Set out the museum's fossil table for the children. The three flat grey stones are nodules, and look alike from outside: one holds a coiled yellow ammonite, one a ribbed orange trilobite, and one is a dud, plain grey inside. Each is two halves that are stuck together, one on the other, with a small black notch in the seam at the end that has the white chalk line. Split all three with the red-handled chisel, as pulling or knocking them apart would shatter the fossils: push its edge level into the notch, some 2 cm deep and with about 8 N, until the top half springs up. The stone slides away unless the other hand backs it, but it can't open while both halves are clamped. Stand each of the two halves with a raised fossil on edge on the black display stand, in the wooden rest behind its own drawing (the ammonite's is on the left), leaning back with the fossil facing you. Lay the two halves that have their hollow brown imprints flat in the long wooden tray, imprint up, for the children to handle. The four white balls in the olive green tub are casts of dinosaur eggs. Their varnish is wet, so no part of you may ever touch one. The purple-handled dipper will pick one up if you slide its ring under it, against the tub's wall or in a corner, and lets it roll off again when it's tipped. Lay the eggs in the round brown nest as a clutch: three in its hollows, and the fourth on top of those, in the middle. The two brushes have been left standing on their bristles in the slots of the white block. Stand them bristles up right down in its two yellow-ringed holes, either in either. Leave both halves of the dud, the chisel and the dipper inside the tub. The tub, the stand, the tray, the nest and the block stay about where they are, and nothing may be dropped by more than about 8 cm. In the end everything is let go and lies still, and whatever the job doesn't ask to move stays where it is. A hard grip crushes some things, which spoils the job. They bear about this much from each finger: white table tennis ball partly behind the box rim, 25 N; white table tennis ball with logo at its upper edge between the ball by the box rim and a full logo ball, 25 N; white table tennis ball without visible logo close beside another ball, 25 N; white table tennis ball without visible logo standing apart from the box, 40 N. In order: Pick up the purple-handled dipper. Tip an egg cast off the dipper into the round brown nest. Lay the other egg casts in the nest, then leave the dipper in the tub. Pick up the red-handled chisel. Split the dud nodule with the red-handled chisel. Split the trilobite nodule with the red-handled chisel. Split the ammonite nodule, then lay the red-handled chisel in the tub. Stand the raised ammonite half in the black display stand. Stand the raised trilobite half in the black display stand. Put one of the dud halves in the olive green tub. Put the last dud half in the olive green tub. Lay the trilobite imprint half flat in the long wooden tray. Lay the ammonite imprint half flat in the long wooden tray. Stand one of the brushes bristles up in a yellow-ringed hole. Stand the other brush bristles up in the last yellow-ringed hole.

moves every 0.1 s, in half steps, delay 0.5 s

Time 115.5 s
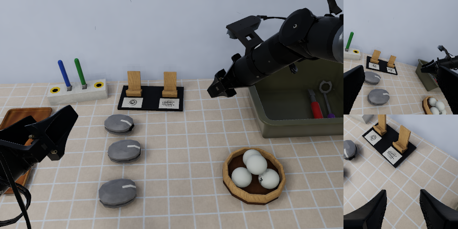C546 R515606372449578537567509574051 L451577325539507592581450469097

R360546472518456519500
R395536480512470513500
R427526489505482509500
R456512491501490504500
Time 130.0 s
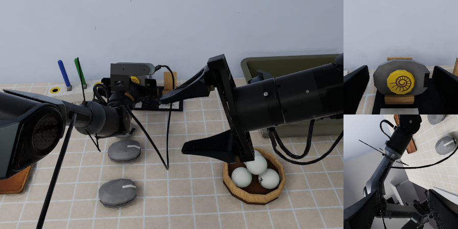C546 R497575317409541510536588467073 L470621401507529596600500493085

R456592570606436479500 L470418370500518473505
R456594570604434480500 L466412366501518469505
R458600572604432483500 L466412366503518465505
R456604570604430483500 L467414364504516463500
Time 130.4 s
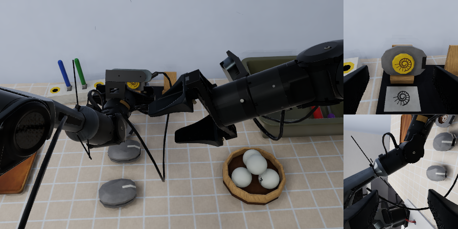C546 R492586327412548504547584526073 L469619390507531595600500493085

R455604563594436487500 L467414361504516461500
R454600556584444488500 L467416361504514461500
R459572538555464492500 L469418363507512461505
R461548523531482496500 L470420364510512464505
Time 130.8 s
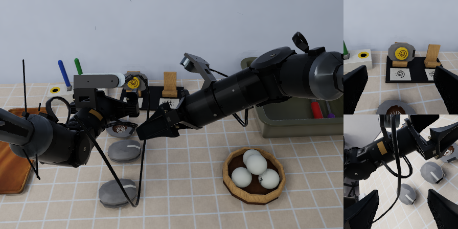C546 R485602338417556500532548581073 L463605368520530593597484484090

R470524512513494499500 L474430380513508469500
R476512509506500500500 L480442396512506475500
R486506508 L487460427511504482500
R490504510 L492474450508502488500
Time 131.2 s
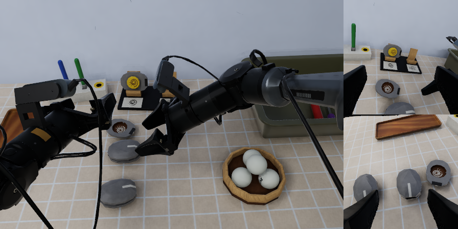C546 R479618346421561499503505600073 L456590346532522592590463477093

R491504508 L498486472505502493500
R491504508 L499494484
R493504507 L500498492
R493502507 L502500493
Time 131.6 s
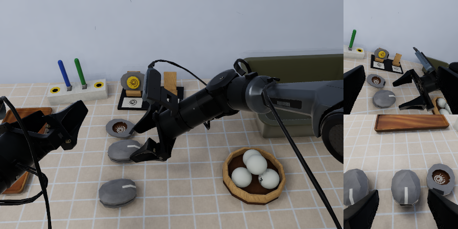C546 R475621346421561499500502600073 L452579329537510592583452471095

R494502505 L502500493
R496500504 L502500493
L502500496
hold
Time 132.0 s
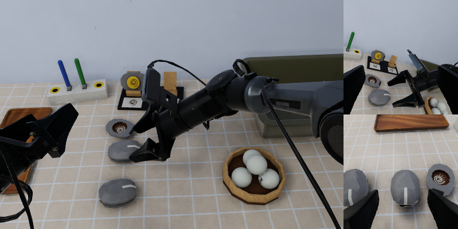C546 R475622347421561499500501600073 L451578326538507592581450470095

hold
hold
R482512501
R463526501501502499500
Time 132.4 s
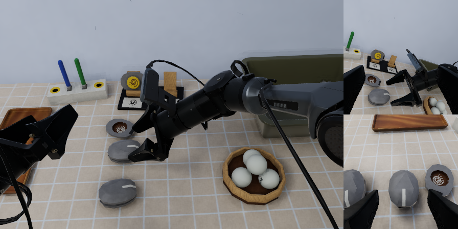C546 R474622347421562500501500600073 L451578326539507592581450470095

R460530501
R462530497
R473520498
R484512504
R494504505
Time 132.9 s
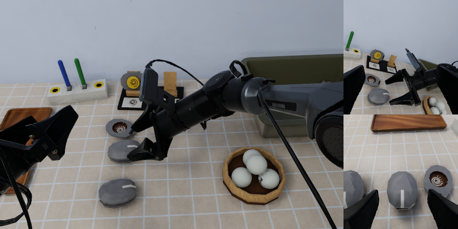C546 R472623348421561501501499600073 L451578325539507592581450470095

hold
hold
hold
hold
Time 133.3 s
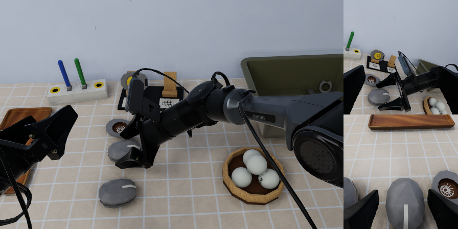C546 R467628347422562501500498600073 L451578325538507592581450470095

R500502500499502499464
R500500500499502499464
R513458488482514501479
R526414476465526503485
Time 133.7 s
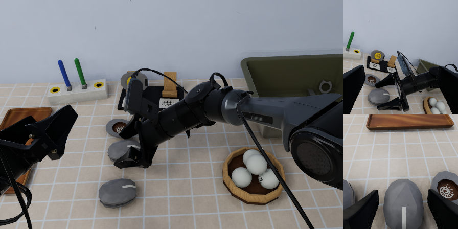C546 R466628347421562501501499600073 L451578325538507592581450470095

R540390455435550509485 L542500469500518500500
R545378445413568515485 L583498440500534500500
R549384438399578520490 L612500418500550500500
R549392435394582521490 L621504410499556501500
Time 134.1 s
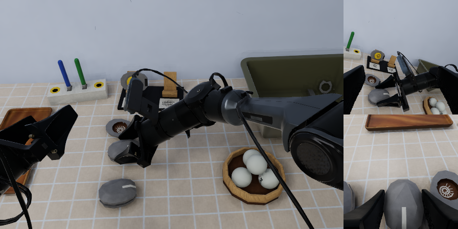C546 R467628347422562502504502600053 L451578325538507592581450470095

R549394438394580524490 L608508428497550503500
R549394438397580527490 L596506444497544503500
R549396441400576530490 L569506477497526503500
R548398442404572532490 L548504502499514501500
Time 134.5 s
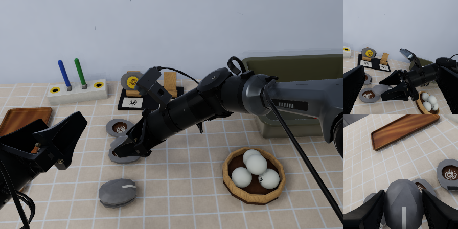C546 R473611338420560502534543584053 L461576318551505586576450458095

R542412451417560531490 L526502517
R536424456430550527490 L515502519
R527446470451534521490 L509500513
R519460480465524516490 L507498507
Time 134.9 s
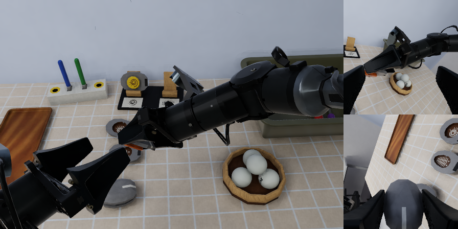C546 R480595327415552508553582524053 L477577307572505570562450440095

R510476488481512509490 L504500507
R506486495491506505490 L504500507
R504490496 L504500507
R504492496 L503498506
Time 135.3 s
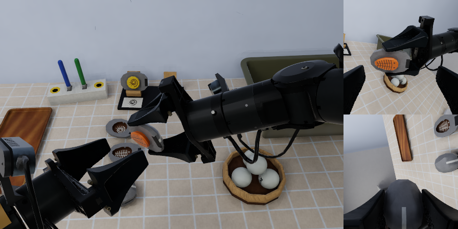C546 R486582320412545515540588473053 L481578309572507569562450439095

R506492497 L503500503
R504492499
R504492499
R503494500
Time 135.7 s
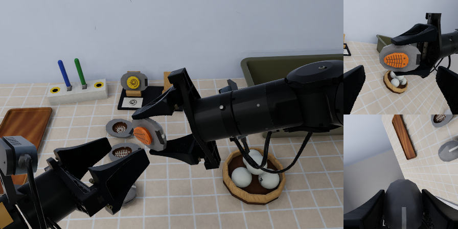C546 R487580319411543516536586464053 L481578309572507569562450440095

hold
hold
hold
hold
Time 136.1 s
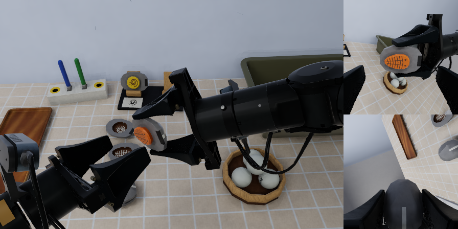C546 R487580318411543516535586464053 L481577310573506568562450439095

hold
L519500518500504500500
L540500537501510499500
L542496540503508497500
L538496533503504497500
L527492521
L518492513
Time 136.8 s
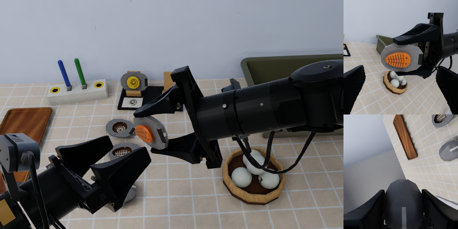C546 R487579319411542517535587464053 L482577310573507568561450439095

L510494507
L503494503
L501494501500502497460
L500494500500502497460
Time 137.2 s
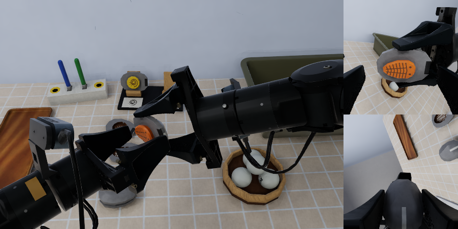C546 R487579319411542517535587464053 L489579317575508566560450437095

L501494499501502499475
L499498499501500499485
L499498499501500499485
L499498499501500499485
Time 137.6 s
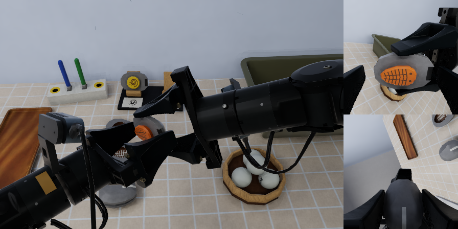C546 R487579318411542516535587464053 L490579318575507566560450437081

R499500499500500500521
R499500499500500500521
R500500500500500500514
R500504500 L501496499
R500504500 L501496499
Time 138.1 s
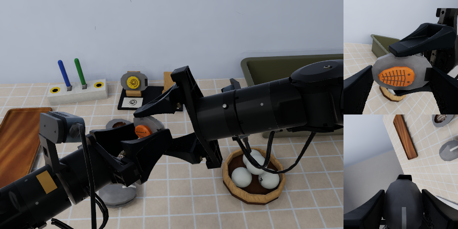C546 R487579319411542516534587464053 L490578317576507565559450437072

R500504500
R500504500
R530492494
R561478490
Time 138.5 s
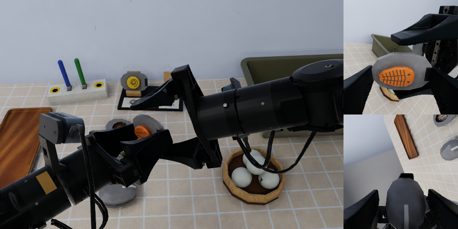C546 R487579318411542516534587464073 L490579317576507565559450437072

R563476488 L466496504503492503490
R550482489 L436494507505482506490
R527496491 L433498557511468515490
R514502495 L446502604515460522490
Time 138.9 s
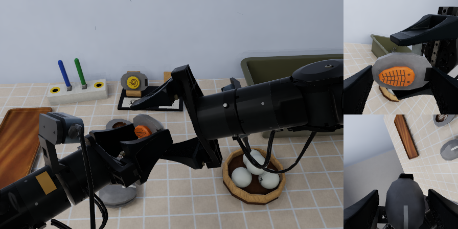C546 R488578318411542517534587464073 L490578317576507565559450437072

R507506496 L460512643514454530490
R504504499 L467520661511450533490
R504504499 L481532662506452536490
R504504499 L495540657504456537490
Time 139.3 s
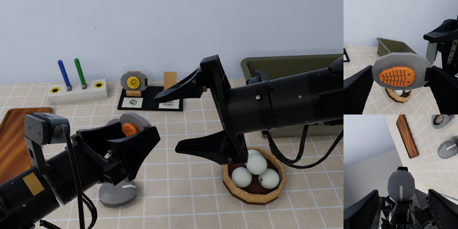C546 R496574317410541517533588465073 L483578320570506571565452441072

R504504499 L507546652500460535490
L514550648496462534490
L524554644493466531490
L533558639492470527490
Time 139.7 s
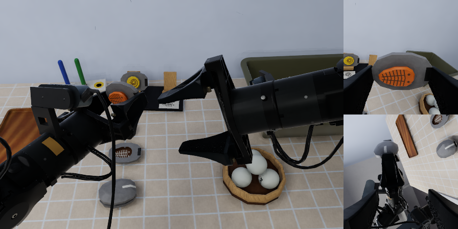C546 R497574317410541517534587465073 L477581345547510588586470458072

L546566629489476521490
L558570621487480515490
L571576603487488509490
L583576590487494507490
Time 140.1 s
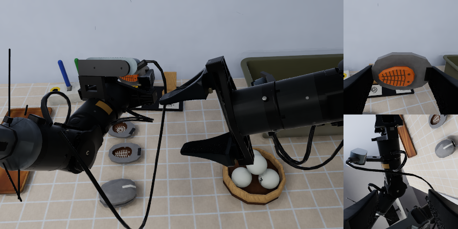C546 R497574316411542516534587464073 L479591371523518596597489479072

L564562555491500502490
L543546529
L524522511
L518506508
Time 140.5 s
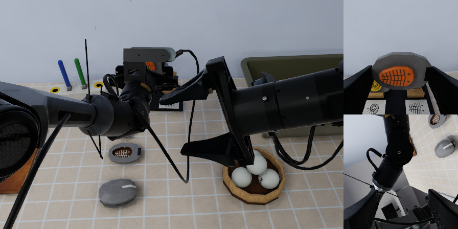C546 R497575316411542516534587464073 L486605392506525597600499494072

L515490505502504496490
L515482505504504496490
L515478505504504496490
L513478505504504496490
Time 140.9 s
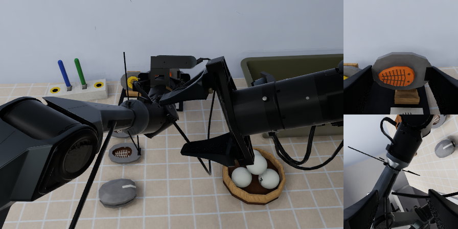C546 R497575316411542516534587464073 L492617399504530595600502495072

L513480505503504497490
L513480505
L511482503
L510488502
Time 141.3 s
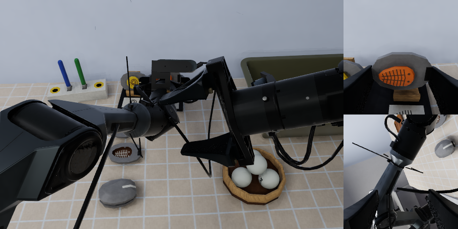C546 R497575316411542516534587464073 L492619399504531595600501496072

L507492499
L506492500
L503492500
L500494500
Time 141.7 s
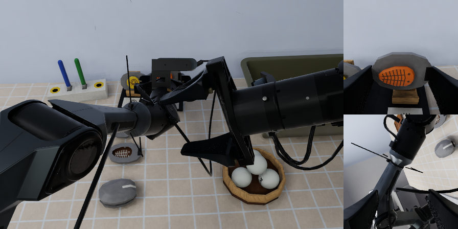C546 R497575316411542516534587464073 L493617399504530595600500495072

L500494500
hold
hold
hold
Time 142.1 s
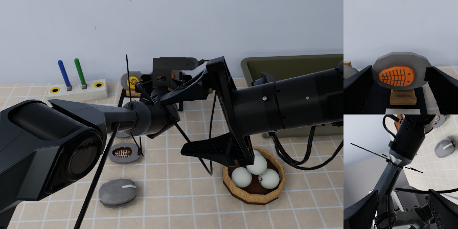C546 R497575316411542516534587464073 L494617399506530595600500494072

hold
L499514501
L498528504499500501490
L498536504
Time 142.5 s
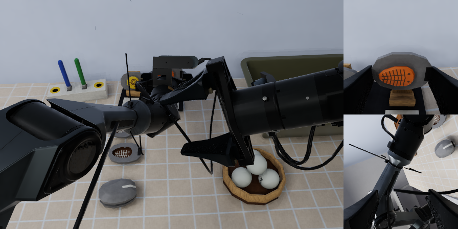C546 R497575316411542516534587464073 L494616399506529595600500494072

L497542503
L494540503
L494532503
L494522503
L493516504
L493512504
L491510502
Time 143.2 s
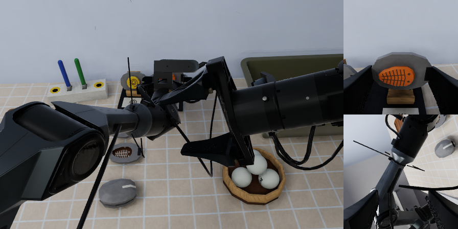C546 R497575316411542516534587464073 L495620399507531595600500493072

L491508502501498501515
L491508502501498501515
L493510501501498501510
L494514500
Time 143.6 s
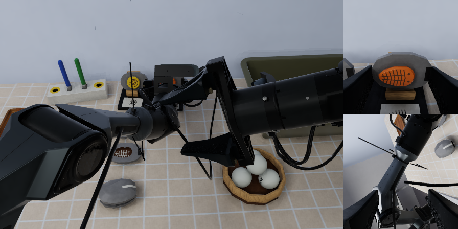C546 R497575316411542516534587464073 L495622399507531595600499493072

L496516498
L499516499
L498500469
L498482439
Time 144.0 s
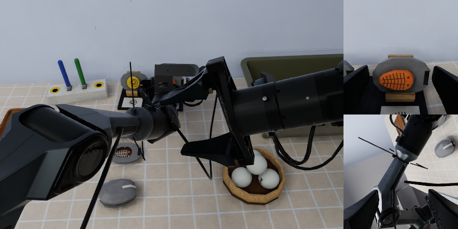C546 R497575316411542516534587464073 L495621400507529595600500493085

L497474438
L505468452
L480450440502506496500
L451432417502512493500
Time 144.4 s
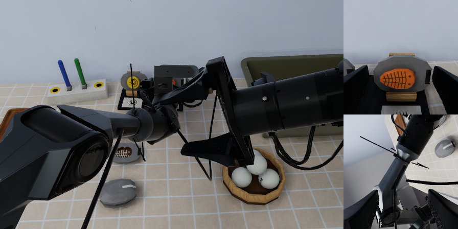C546 R497575316411542516534587464073 L494623399506530595600500494085

R486528508532476487500 L436416398503516486500
R473558512562452476500 L428410395506518480500
R461580517583430469500 L425414392505518476506
R455588517592422470500 L426420388504518472506
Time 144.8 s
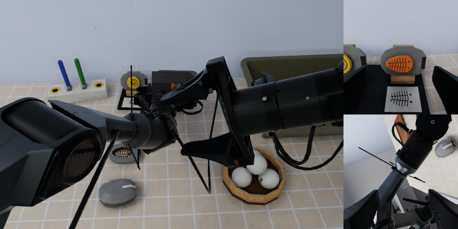C546 R497575316411542516534587464073 L493619389506531595600500493085

R453588514594416475500 L427424385504518469505
R453588514594412481500 L427426383504518466500
R454588515594408487500 L425430381504516463500
R454588515595406491500 L427432380503514462500
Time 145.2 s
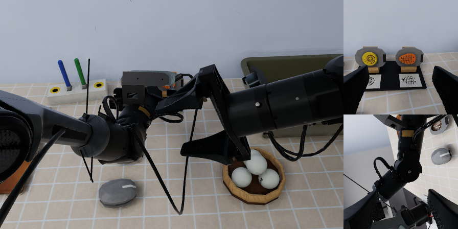C546 R495582319413547510547588494073 L482605372518528594598492483087

R456588514596404495500 L428438381501510463500
R453588514596402498500 L430444380503508465500
R453584511589406502500 L439458396503504470505
R454582510583410505500 L450470410502500476505
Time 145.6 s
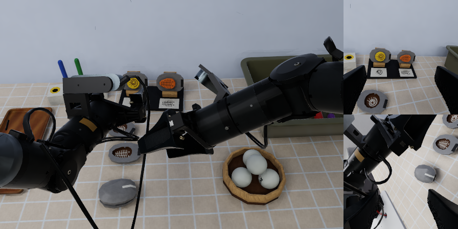C546 R488596321418557495544568559073 L469592353532521592593474474092

R457564501556438505500 L466482436502498485500
R459548497531464504500 L475490455502498490500
R468530495513486502500 L485496475
R475520496504496502500 L493500487
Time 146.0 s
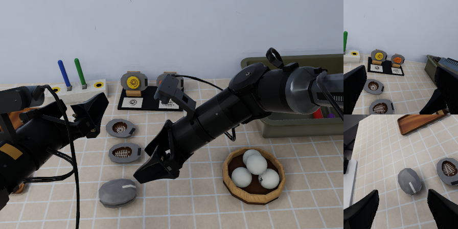C546 R481611324425564485501524597073 L457581334539512591585456470094

R482512501 L496502493
R487506507 L497504494
R488502508 L497504494
R488502508 L497504494
